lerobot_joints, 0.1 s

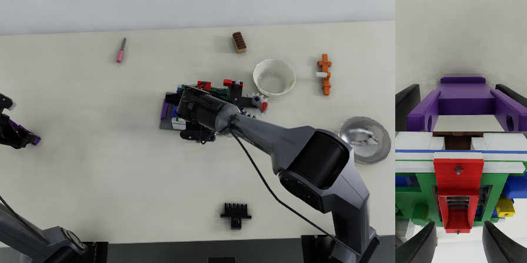R joints 51 120 -90 -34 50 -103, 380 0 116, 51 -5 -86, 13 99 2, 45. L joints 44 118 -71 -30 46 95, 336 512 46, 29 -17 -94, -52 -85 -1, 74. Camera -17 -1 830, 40 1 -92, -2 -100 -2
{"right_j1.pos": 50.7, "right_j2.pos": 119.9, "right_j3.pos": -89.7, "right_j4.pos": -33.8, "right_j5.pos": 49.7, "right_j6.pos": -103.4, "right_grip.pos": 45, "left_j1.pos": 44.0, "left_j2.pos": 117.6, "left_j3.pos": -71.5, "left_j4.pos": -30.4, "left_j5.pos": 45.9, "left_j6.pos": 95.2, "left_grip.pos": 74}

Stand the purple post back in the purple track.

{"right_j1.pos": 50.7, "right_j2.pos": 119.9, "right_j3.pos": -89.7, "right_j4.pos": -33.8, "right_j5.pos": 49.7, "right_j6.pos": -103.4, "right_grip.pos": 45, "left_j1.pos": 43.9, "left_j2.pos": 117.4, "left_j3.pos": -70.2, "left_j4.pos": -31.3, "left_j5.pos": 45.4, "left_j6.pos": 95.6, "left_grip.pos": 75}
